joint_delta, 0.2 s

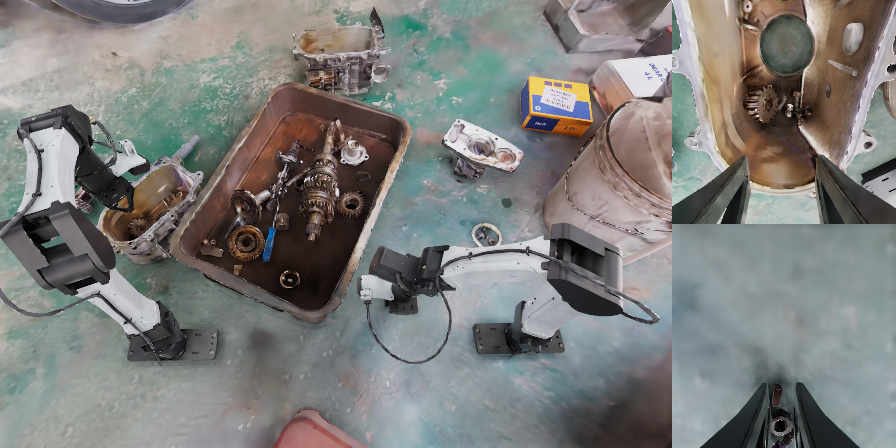R joints 70 94 48 -30 -3 -19, 95 -106 19, 2 24 -97, 100 0 2, 18. L joints 21 99 93 -84 0 57, 291 511 178, -1 0 -100, -58 -81 1, 44. Camera -170 23 928, 47 0 -88, -2 -100 0

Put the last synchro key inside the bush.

R499511501496488496499 L500500500500500500499
